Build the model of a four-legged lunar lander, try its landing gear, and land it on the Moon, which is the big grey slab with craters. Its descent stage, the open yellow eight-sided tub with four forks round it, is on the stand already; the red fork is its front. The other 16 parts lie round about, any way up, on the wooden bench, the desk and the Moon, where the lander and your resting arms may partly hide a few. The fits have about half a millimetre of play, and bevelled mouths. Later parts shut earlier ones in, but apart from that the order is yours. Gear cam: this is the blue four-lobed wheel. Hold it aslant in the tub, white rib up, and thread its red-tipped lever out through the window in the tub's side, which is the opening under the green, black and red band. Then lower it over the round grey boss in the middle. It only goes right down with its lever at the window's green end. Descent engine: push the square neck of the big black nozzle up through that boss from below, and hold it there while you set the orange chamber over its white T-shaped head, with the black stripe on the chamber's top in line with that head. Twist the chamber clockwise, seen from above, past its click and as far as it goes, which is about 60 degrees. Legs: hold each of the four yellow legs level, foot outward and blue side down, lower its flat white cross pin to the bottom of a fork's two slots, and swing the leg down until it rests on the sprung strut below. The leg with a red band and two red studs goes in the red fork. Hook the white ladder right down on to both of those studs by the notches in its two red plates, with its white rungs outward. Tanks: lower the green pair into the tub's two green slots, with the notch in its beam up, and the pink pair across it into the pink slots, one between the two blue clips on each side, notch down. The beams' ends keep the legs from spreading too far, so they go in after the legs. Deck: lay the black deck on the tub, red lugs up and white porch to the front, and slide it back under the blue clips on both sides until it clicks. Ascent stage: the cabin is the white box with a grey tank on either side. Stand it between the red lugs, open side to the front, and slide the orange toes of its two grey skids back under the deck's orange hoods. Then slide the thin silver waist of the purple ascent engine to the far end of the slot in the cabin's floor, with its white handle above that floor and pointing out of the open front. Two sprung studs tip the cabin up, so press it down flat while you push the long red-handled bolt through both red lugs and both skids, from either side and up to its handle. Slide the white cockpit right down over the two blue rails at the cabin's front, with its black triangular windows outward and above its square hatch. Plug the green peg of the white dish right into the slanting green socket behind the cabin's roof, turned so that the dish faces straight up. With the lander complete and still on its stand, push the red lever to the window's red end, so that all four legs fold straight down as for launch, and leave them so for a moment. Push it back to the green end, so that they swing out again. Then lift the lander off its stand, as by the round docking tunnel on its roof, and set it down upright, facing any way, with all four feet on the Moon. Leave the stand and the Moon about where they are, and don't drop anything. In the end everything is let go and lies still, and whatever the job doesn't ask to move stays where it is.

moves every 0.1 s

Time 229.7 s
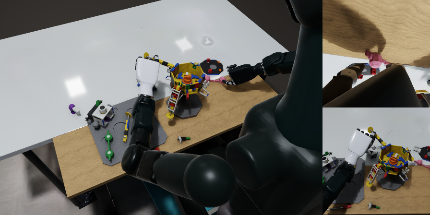C551 R577717467457576548425499434040e651644419 L495678455523518596502402518011e485680342

hold
hold
hold
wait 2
L503500502501501501495
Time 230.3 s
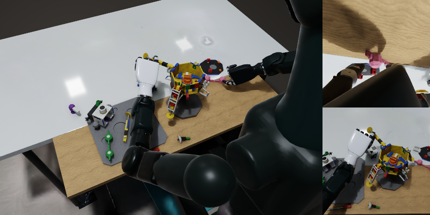C551 R577717467457576548425499434040e651644419 L494678455522518596502402518011e485681342

L505499503
L504501502
L502500501
L501502501
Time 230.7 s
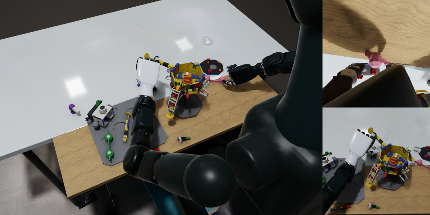C551 R577717467457576548425499434040e651644419 L495679455523518596502402517011e486681343

L501503501
L501504501
L500505501
L500506500
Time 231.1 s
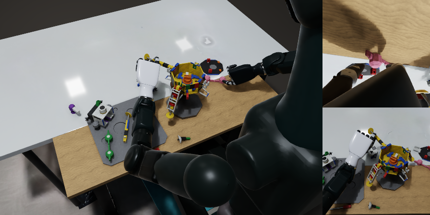C551 R577717467457576548425499434040e651644419 L495680455523517596502401517011e487681343

L501507500
L502505500e507503502
L501505500e508503503
L500500500
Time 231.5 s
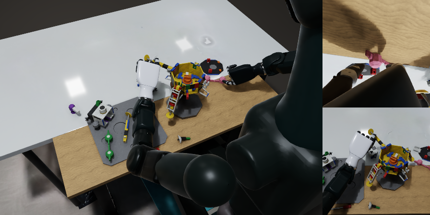C551 R577717467457576548425499434040e651644419 L495681455523517596503401516011e488681343

hold
hold
hold
L499502500501500501495
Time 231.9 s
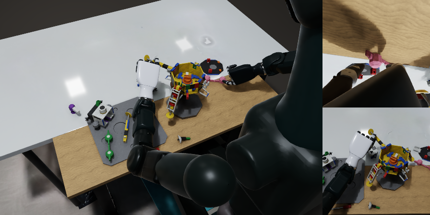C551 R577717467457576548425499434040e651644419 L495681455523517596503401516011e488682343

L498502501
L499502501
L499504501501499500495
L499504500
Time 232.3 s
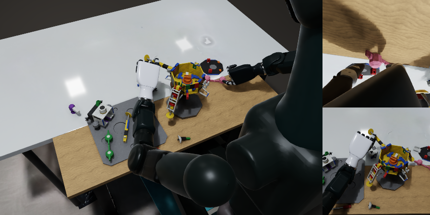C551 R577717467457576548425499434040e651644419 L495681455523515596503401514011e489681344

L500503500
L500503500
L499503500
L499503500
L500503500
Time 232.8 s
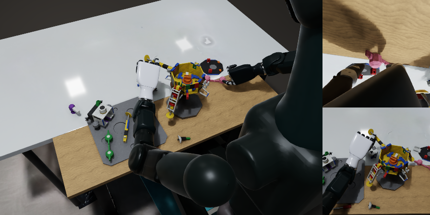C551 R577717467457576548425499434040e651644419 L495682455523514596503401514011e489681344

L500500500
hold
hold
hold
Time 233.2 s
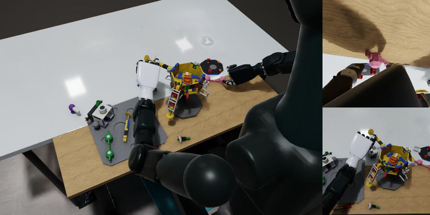C551 R577717467457576548425499434040e651644419 L495682455522515596503401514011e489682344

hold
L499501498
L499503497
L500504497
L501505498
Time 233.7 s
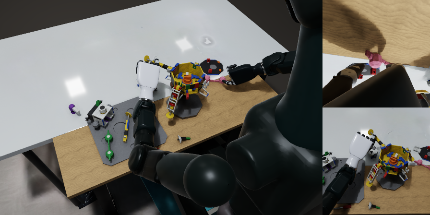C551 R577717467457576548425499434041e651644419 L495682455522515596503401515011e489682344

L501505498
L500500500
L500500500
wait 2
L500499500500500500524
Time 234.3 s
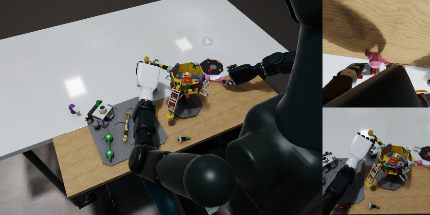C551 R577717467457576548425499433041e651644419 L495683455522515596503401515011e489682344

L500499500500500500524
L500499500501500500514
L500498500501500500505
L500498500500500498500
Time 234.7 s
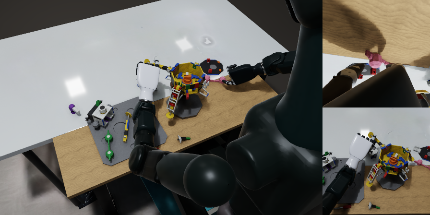C551 R577717467457576548425499433041e651644419 L495684455522516596503401515022e489682344

L500499500499500495500
L500502500496500493500
L501505499495500491500
L501506498495500490500
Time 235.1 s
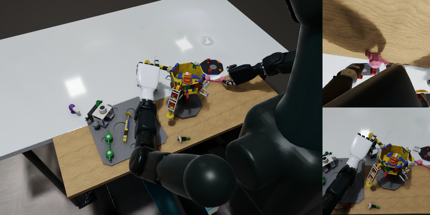C551 R577717467457576548425499433041e651644419 L495685455524519595494402521022e490683343

L500508498494500489500
L502509498493500488500
L503508498493500487500
L503508498493500488500
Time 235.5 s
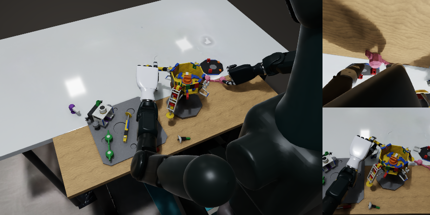C551 R577717467457576548425499433041e651644419 L495689454527525593479407531022e491685341

L503507498494500489500
L503504498495500491500
L503505498495501491500
L503505498495501490500
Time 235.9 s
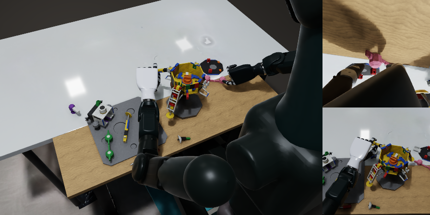C551 R577717467457576548425499433041e651644419 L496691454530529591468413538022e492686339

L502505498496500492500
L502502498498500495500
hold
hold
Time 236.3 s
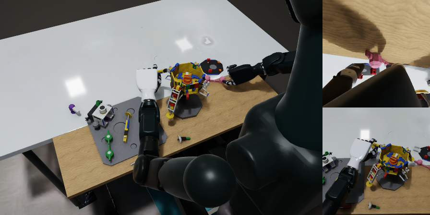C551 R577717467457576548425499433041e651644419 L497692453532530590464416541022e492687338

hold
hold
L501501500498500497500
L502503499497500495500
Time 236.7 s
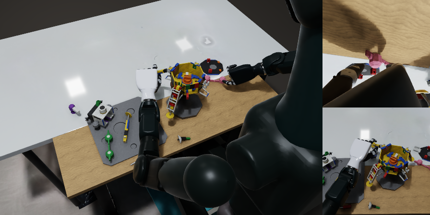C551 R577717467457576548425499433041e651644419 L497692453533531589461418542022e493687338

L503505498495500491500
L504507497492499488500
L505507496492499487500
L506506496493499486500
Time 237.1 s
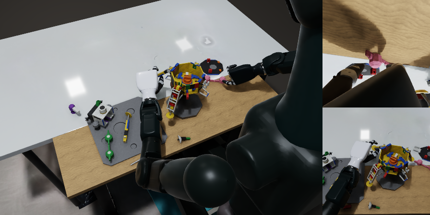C551 R577717467457576548425499433041e651644419 L499695452538534586449430550022e494688337

L503505497495500492500
L502504497496500493500
L502504497495499491500
L502504497495499492500
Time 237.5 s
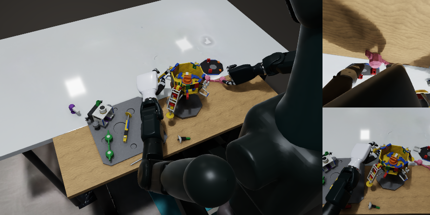C551 R577717467457576548425499433041e651644419 L500697451542536583441441555022e496689336

L504503497495500492500
L504503497494500491500
L504503497494499491500
L502501499497499495500
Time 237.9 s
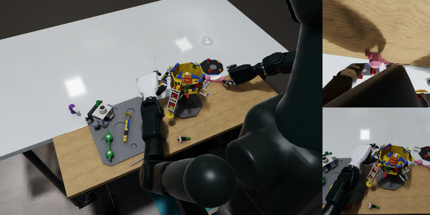C551 R577717467457576548425499433041e651644419 L502698450546537581435452559023e497690336

hold
hold
hold
L497500498500499500507
L494499495500499500507
